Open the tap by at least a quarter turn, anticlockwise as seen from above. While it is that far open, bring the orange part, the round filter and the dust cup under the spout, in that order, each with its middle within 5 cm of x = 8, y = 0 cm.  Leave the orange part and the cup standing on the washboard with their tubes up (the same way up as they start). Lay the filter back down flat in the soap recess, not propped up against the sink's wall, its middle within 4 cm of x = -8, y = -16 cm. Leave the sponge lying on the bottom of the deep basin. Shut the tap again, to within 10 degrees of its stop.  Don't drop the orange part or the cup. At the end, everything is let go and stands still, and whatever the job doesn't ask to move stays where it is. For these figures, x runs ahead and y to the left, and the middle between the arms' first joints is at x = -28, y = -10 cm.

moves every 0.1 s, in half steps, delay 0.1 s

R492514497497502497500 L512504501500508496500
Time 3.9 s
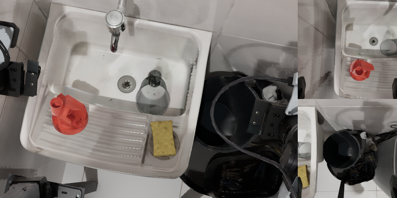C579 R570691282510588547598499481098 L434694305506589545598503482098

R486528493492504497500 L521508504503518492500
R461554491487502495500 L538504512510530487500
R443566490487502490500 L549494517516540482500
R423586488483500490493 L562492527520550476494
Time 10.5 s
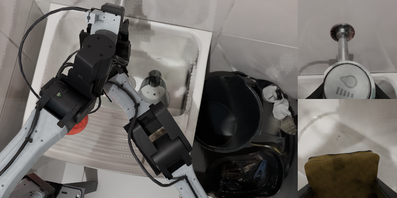C579 R472790333492590542593491536055 L485701334519546587598499479039

R486620498465480500500 L467466504514420498500
R487606501470484502500 L471464504516422497500
R489592505477486503500 L475462502519424498500
R490566511486490504500 L478464501518430501500
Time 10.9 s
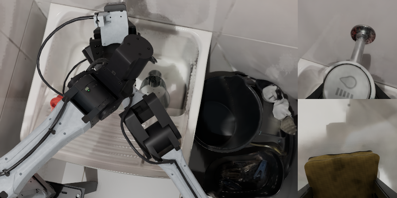C579 R472814329495598521589495545055 L484701333488548587599498514039

R490546517494494505500 L483466501517436503500
R490524522501496506500 L485468500517452508500
R491510524502498505500 L487468499516466512500
R495498522504498505532 L486472498514480516532
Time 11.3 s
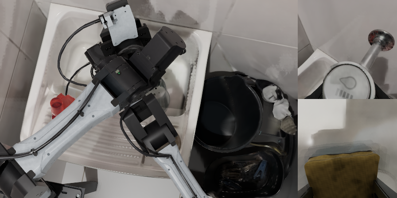C579 R471824329495599514588498548055 L484701333467549581592498539039

R496490521504500505532 L488472497512488517532
R497488519504500505516 L489474500510492513517
R497488519 L490478502509492509500
R494498505502500504500 L496488502504496509500
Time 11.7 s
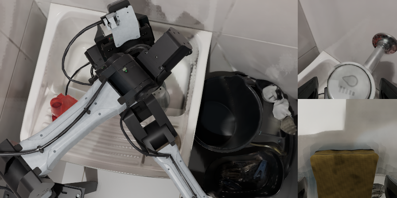C579 R471825329494599515587498549086 L483699332460546579590502544069

R491508491499502503500 L501496502501500506500
R493508490 L501496502501500506500
R498508490 L501496502501500506500
R498504495 L499494503501500506500
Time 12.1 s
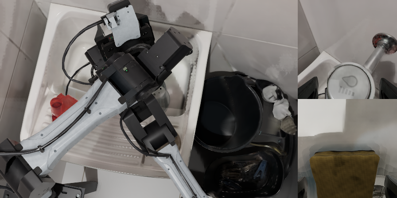C579 R471826329494599515588498548086 L483699332460546579590502544069

R496502495 L499494503501500508500
R496502495 L499494503503498507500
R496502495 L499494503502498505500
R495500498 L499494503502498505500
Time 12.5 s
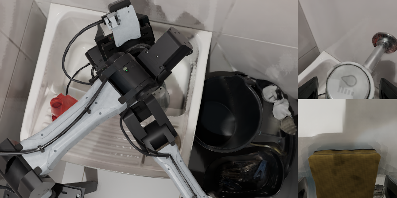C579 R471826329494599515588498548086 L483699332460547579590503544069

R496498500 L496492502502498505500
R496498500 L496492500
R496498500 L496494500
hold
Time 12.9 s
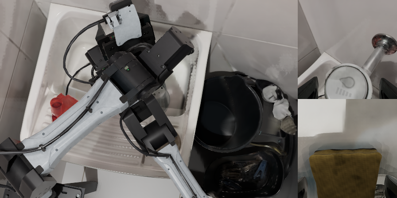C579 R471826328493599514588499547086 L483699333459545579590504544069

hold
hold
hold
R497490499 L503494492504498498500
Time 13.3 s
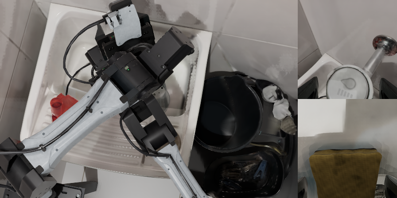C579 R471826328493599514588499547086 L483698333458545579590505544069

R499482498 L506486484505496498500
R501474497 L507492462497506497500
R498462501500500500500 L505502443488514497500
R494444507 L487508436481530496500
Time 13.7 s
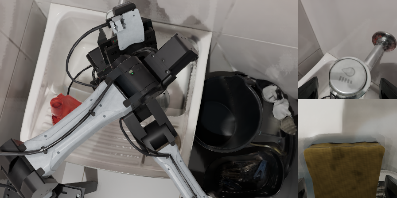C579 R472828327495599512588499547086 L485698329459545579590508542069

R492434508 L466510434474542496500
R499414522512496497500 L448514438471556493500
R504398538523496492500 L442524443467566495500
R516372550534492487500 L436542445466570498500
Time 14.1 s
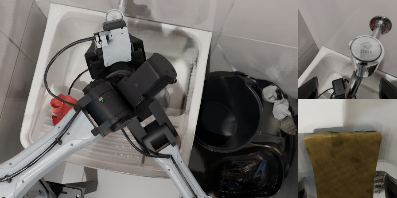C579 R473825325496599511588498547086 L480697320477552582597506523069

R525356557543490483500 L445552446466572498500
R536334561549488478500 L446574439461570502500
R544322564555486476500 L446588432460566503500
R539324539550480474500 L441602428458560503500
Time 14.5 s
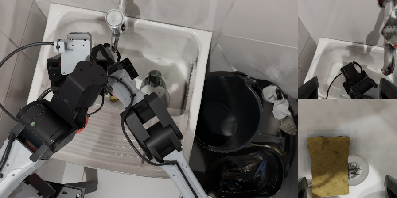C579 R477809330501596528586485549086 L465702313499564577600506496069

R535334511540476471500 L441610426457556502500
R535354465521470469500 L441612426459552501500
R533370433508464468500 L441612428460552498500
R532380409499462468500 L451614430462548497500
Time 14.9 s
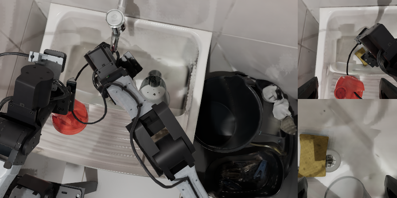C579 R482788327507591541576468557086 L448718303506580559597508478069

R531384403497460469500 L461616436463546495500
R530388401493460470500 L483602453472540495500
R530392401491460471500 L495588469481534496500
R529412404483460481512 L509560481489524494500
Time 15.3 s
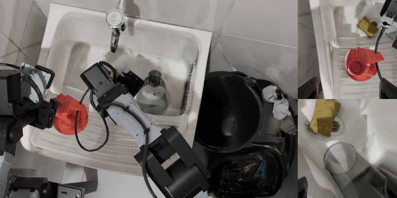C579 R486775310512593536560464572086 L439732296510590542593506465069

R530432406476460491512 L512538488493514494500
R547462420462466499506 L516522491497508493500
R560484429454468505500 L514518492498504490500
R567502439447470508500 L513518490498502490500
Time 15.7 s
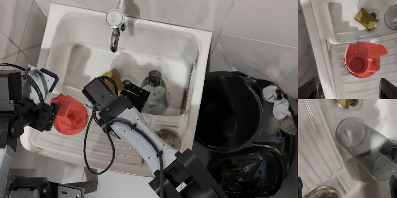C579 R492766293515597521540475588098 L438738295512592537590506456069

R574512445441472511500 L513518490498502490500
R569512443442470513500 L513518490498502490500
R567514439440468513500 L511512491498502490500
R563518439444470512500 L508504494499502494500
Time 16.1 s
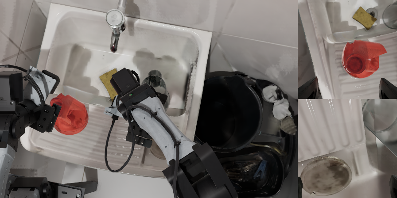C579 R505767284512599492531504595098 L439740294514593535589504455069

R558522443448474510500 L505500498
R539516459463482510500
R524510470475488507500
R512504482485492505500
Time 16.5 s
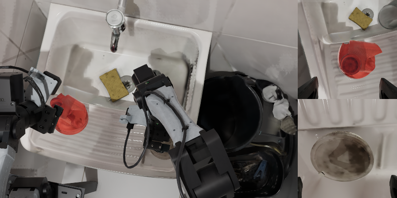C579 R513770277512594469521528594098 L440740293516592535589502454069

R510500487490496502500
R509500491493498503500
R510498493
R510498493
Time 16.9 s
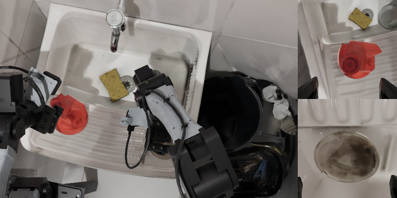C579 R513771276511593466519531593098 L440740293516592535589502454069

R510498493
R508498494
R505500496
R503500497
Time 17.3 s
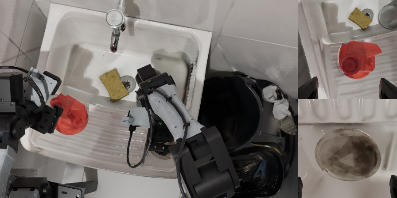C579 R514771276511593465518533593098 L440740293516592535589502454069

R503500497
hold
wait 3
R497502508 L500506500
R494504516503500503500 L502512499498498501500
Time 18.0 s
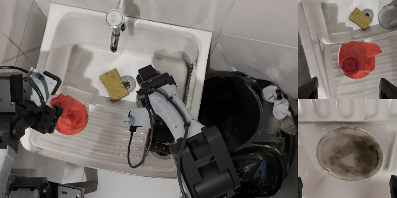C579 R514771275511593464518534592098 L440740294516592535589502455070

R491514528504500505500 L501528497
R485520540507500506500 L504540498496496502500
R488530536505500506500 L503554501495494504500
R490536526502500505500 L502560504494494505500
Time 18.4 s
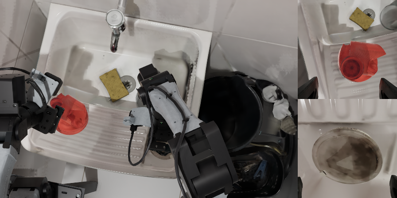C579 R515773276511592462519536591098 L440744294516592536589502455070

R494532507499500503500 L505560502494496505500
R496530491498500501500 L507556501495496502500
R491514489503500501500 L507542501
R485500485504502500500 L506530499
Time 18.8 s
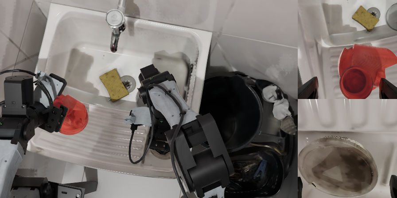C579 R515779276509591460519538591098 L440753296514592537590504457070

R490494491512502497500 L506518499496500502460
R490492493518500492500 L506512499496500502460
R492488497527498492500 L508508499497502499477
R494488505535498491500 L510506498496504495493
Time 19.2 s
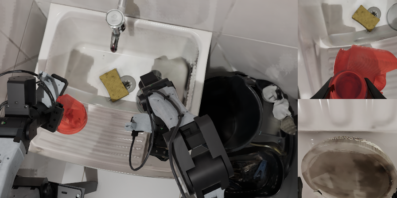C579 R515781272511591460520537591098 L441755296514592537590504457033

R494492507537498490500 L507506497497504497493
R493494510540500491500 L509506496497504497493
R492492512534500493500 L508494503497502499504
R493490514531500495500 L504482509501498502500
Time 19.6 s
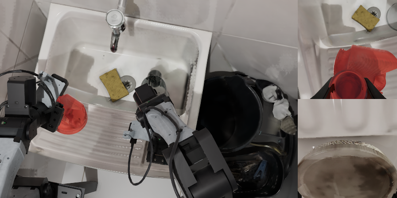C579 R515782270514596474520523595098 L441755296514592537590504456032

R491490515523500497488 L506464513503498501500
R491492515518500496488 L508446518505498498500
R490494517514500498493 L525432532516500491500
R490494517514500498494 L543422547526502484500
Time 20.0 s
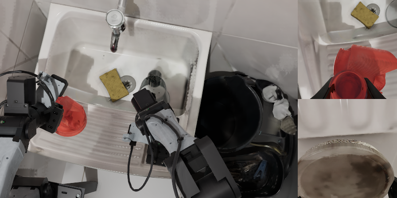C579 R515781269514597479520518596092 L441754295514592535590503457032

R486486522514500498494 L564444546528504479500
R483478525515500500504 L580470541526504475500
R474462531518500501500 L585488543527502477500
R464446538519500504500 L581508539524498480500
